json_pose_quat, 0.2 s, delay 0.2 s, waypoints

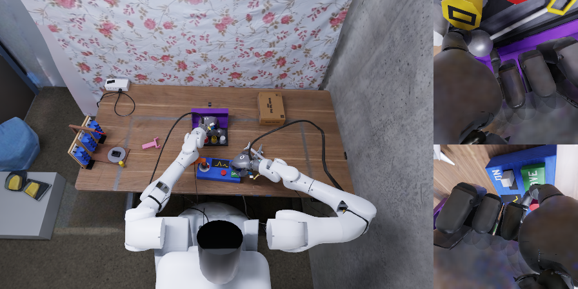R 381 -107 78, 0 -1 -100, -85 -52 0, 0, tips -48 -160 222, -50 -164 224, -21 -142 134, -1 -145 130, 17 -145 120. L 656 -21 29, 0 -20 -98, 99 15 -3, 33, tips -77 146 216, -79 194 217, -35 150 115, -16 152 116, 7 158 113. Camera -142 16 1306, 49 -2 -87, 0 -100 2
{"right": {"position": [0.381, -0.107, 0.078], "rotation": [0.003, 0.873, -0.488, 0.001], "gripper": 0.000, "thumb": [-0.048, -0.160, 0.222], "index": [-0.050, -0.164, 0.224], "middle": [-0.021, -0.142, 0.134], "ring": [-0.001, -0.145, 0.130], "little": [0.017, -0.145, 0.120]}, "left": {"position": [0.656, -0.021, 0.029], "rotation": [0.066, 0.647, 0.756, -0.077], "gripper": 0.033, "thumb": [-0.077, 0.146, 0.216], "index": [-0.079, 0.194, 0.217], "middle": [-0.035, 0.150, 0.115], "ring": [-0.016, 0.152, 0.116], "little": [0.007, 0.158, 0.113]}}

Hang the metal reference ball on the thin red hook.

{"right": {"rotation": [0.001, 0.872, -0.489, 0.001], "thumb": [-0.049, -0.159, 0.223], "index": [-0.050, -0.163, 0.224], "little": [0.017, -0.146, 0.120]}, "left": {"position": [0.656, -0.017, 0.065], "rotation": [0.068, 0.646, 0.756, -0.078], "gripper": 0.000}}
